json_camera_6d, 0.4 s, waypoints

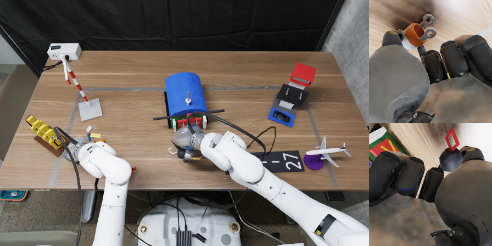R -4 110 876, 21 47 86, 42 75 -51, 36, tips -82 -141 224, -80 -187 225, -38 -138 130, -17 -140 127, 0 -150 119. L -342 115 927, 12 50 85, -97 -13 22, 31, tips -56 151 219, -58 194 220, -22 148 125, -2 150 121, 15 159 110. Camera 869, 0 -53 -85
{"right": {"position": [-0.004, 0.110, 0.876], "rotation": [0.884, -0.467, 0.035, 0.417, 0.750, -0.513], "gripper": 0.036, "thumb": [-0.082, -0.141, 0.224], "index": [-0.080, -0.187, 0.225], "middle": [-0.038, -0.138, 0.130], "ring": [-0.017, -0.140, 0.127], "little": [0.000, -0.150, 0.119]}, "left": {"position": [-0.342, 0.115, 0.927], "rotation": [-0.223, 0.853, -0.471, -0.967, -0.133, 0.218], "gripper": 0.031, "thumb": [-0.056, 0.151, 0.219], "index": [-0.058, 0.194, 0.220], "middle": [-0.022, 0.148, 0.125], "ring": [-0.002, 0.150, 0.121], "little": [0.015, 0.159, 0.110]}}

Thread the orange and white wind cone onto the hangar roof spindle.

{"right": {"position": [-0.009, 0.135, 0.913], "rotation": [0.879, -0.475, 0.038, 0.425, 0.747, -0.512], "gripper": 0.000, "thumb": [-0.082, -0.141, 0.224], "index": [-0.080, -0.187, 0.225], "middle": [-0.038, -0.138, 0.130], "ring": [-0.017, -0.140, 0.127], "little": [0.000, -0.150, 0.119]}, "left": {"position": [-0.342, 0.118, 0.929], "rotation": [-0.229, 0.849, -0.476, -0.966, -0.136, 0.221], "gripper": 0.000, "thumb": [-0.057, 0.150, 0.219], "index": [-0.058, 0.194, 0.220], "middle": [-0.022, 0.148, 0.125], "ring": [-0.002, 0.150, 0.121], "little": [0.015, 0.159, 0.110]}}
